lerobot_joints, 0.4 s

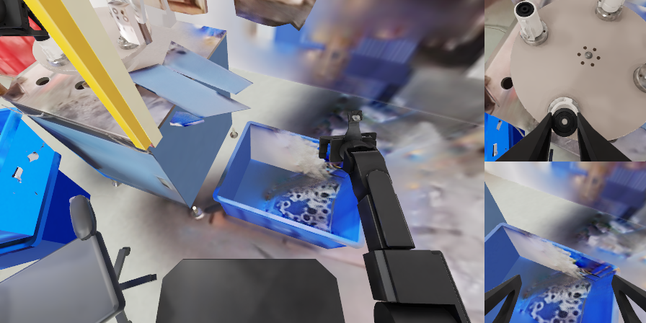R joints -5 8 0 -85 -1 1 34, 602 -268 566, 83 -7 -55, 0 -99 12, 99. L joints 52 -50 -30 68 56 3 -67, 709 482 826, 62 2 -78, 5 -100 1, 27. Torso joints 160. Base. Camera 218 23 1093, 50 0 -87, 0 -100 0
{"right_j1.pos": -5.0, "right_j2.pos": 8.2, "right_j3.pos": -0.4, "right_j4.pos": -85.1, "right_j5.pos": -0.9, "right_j6.pos": 1.0, "right_j7.pos": 34.1, "right_grip.pos": 99, "left_j1.pos": 52.4, "left_j2.pos": -49.8, "left_j3.pos": -30.0, "left_j4.pos": 67.5, "left_j5.pos": 55.7, "left_j6.pos": 3.1, "left_j7.pos": -67.2, "left_grip.pos": 27, "t1.pos": 160.0, "forward.pos": 0.0, "left.pos": 0.0, "turn_left.pos": 0.0}

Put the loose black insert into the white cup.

{"right_j1.pos": -5.0, "right_j2.pos": 8.2, "right_j3.pos": -0.4, "right_j4.pos": -85.1, "right_j5.pos": -0.9, "right_j6.pos": 1.0, "right_j7.pos": 34.1, "right_grip.pos": 99, "left_j1.pos": 52.4, "left_j2.pos": -49.5, "left_j3.pos": -30.1, "left_j4.pos": 67.1, "left_j5.pos": 55.4, "left_j6.pos": 2.9, "left_j7.pos": -66.6, "left_grip.pos": 10, "t1.pos": 160.0, "forward.pos": 0.0, "left.pos": 0.0, "turn_left.pos": 0.0}
